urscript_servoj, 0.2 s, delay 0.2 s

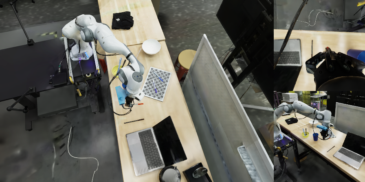R joints -55 51 -22 -59 3 105 -69, 725 229 120, 4 -26 -96, -100 4 -6, 8. Camera 1258 150 1371, -44 13 -89, 28 96 0
servoj([-0.9665, 0.8960, -0.3857, -1.0228, 0.0551, 1.8371, -1.1972])
rq_move(231)

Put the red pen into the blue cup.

servoj([-0.7154, 0.7774, -0.5077, -1.1210, -0.2232, 1.5416, -1.0855])
rq_move(255)
